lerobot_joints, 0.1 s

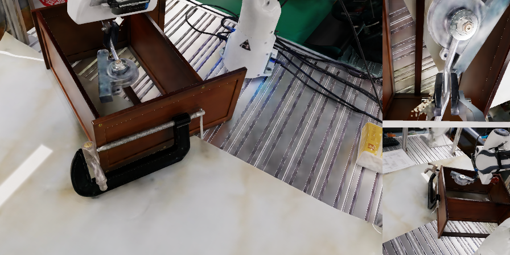R joints 8 -22 -40 -151 -27 141 -36, 378 -233 229, 12 -13 -99, 92 -35 16, 8. Camera 886 203 776, -57 -22 -79, -49 86 11
{"j1.pos": 7.6, "j2.pos": -22.3, "j3.pos": -39.8, "j4.pos": -151.0, "j5.pos": -26.7, "j6.pos": 140.7, "j7.pos": -35.5, "grip.pos": 10}

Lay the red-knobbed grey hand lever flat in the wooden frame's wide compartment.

{"j1.pos": 9.8, "j2.pos": -14.2, "j3.pos": -43.5, "j4.pos": -153.7, "j5.pos": -25.0, "j6.pos": 151.6, "j7.pos": -36.6, "grip.pos": 0}
